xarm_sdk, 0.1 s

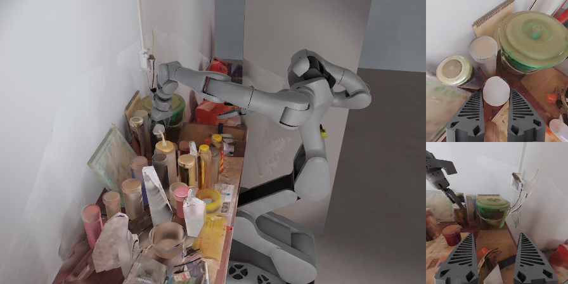R 350 -317 179, 92 -17 -36, -16 -98 7, 119. L 637 -115 165, 26 -29 -92, -73 -69 1, 75. Camera 124 1501 1234, 12 -82 -56, -99 -15 0
right.set_servo_cartesian([349.7, -316.9, 179.3, 169.6, -68.3, 0.5])
right.set_gripper_position(841)
left.set_servo_cartesian([636.7, -115.1, 164.7, 179.4, -23.2, -46.5])
left.set_gripper_position(531)

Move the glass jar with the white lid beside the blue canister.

right.set_servo_cartesian([349.8, -316.7, 179.4, 169.7, -68.3, 0.4])
right.set_gripper_position(840)
left.set_servo_cartesian([636.6, -116.3, 164.7, 179.4, -23.2, -46.5])
left.set_gripper_position(610)
